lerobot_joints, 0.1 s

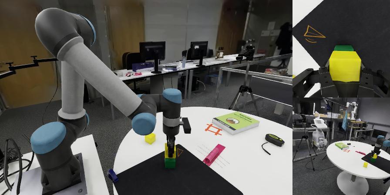R joints -213 -75 122 -137 -90 0, 470 -151 97, 0 0 -100, -56 -83 0, 48. Camera 127 -581 590, 43 83 -37, 88 -47 -3
{"j1.pos": -213.5, "j2.pos": -75.0, "j3.pos": 122.3, "j4.pos": -137.0, "j5.pos": -90.1, "j6.pos": 0.4, "grip.pos": 56}

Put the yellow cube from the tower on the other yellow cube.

{"j1.pos": -212.9, "j2.pos": -75.7, "j3.pos": 122.4, "j4.pos": -136.6, "j5.pos": -90.1, "j6.pos": 2.0, "grip.pos": 9}
